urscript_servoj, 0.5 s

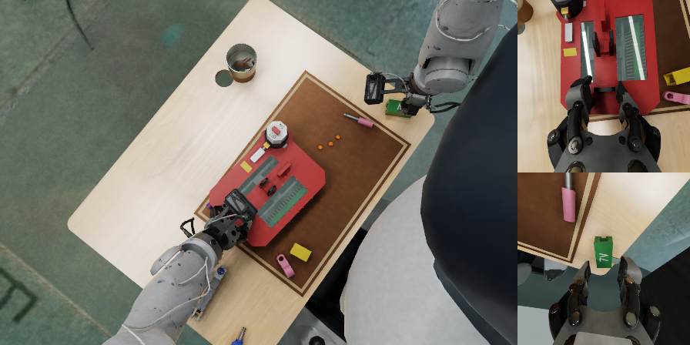R joints 6 -48 -93 -101 21 13 -11, 152 -404 57, 3 1 -100, 48 -88 1, 50. L joints 16 -71 55 -66 39 -7 30, 307 53 79, -2 -75 -66, -99 13 -11, 39. Camera 224 105 1109, 10 -14 -98, -80 -60 0
servoj([0.0965, -0.8375, -1.6190, -1.7695, 0.3701, 0.2318, -0.1969]) # right
rq_move(149) # right
servoj([0.2747, -1.2437, 0.9686, -1.1497, 0.6850, -0.1142, 0.5296]) # left
rq_move(173) # left

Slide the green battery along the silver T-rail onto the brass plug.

servoj([-0.0117, -0.8550, -1.5563, -1.6778, 0.3882, 0.2149, -0.2021]) # right
rq_move(150) # right
rq_move(255) # left
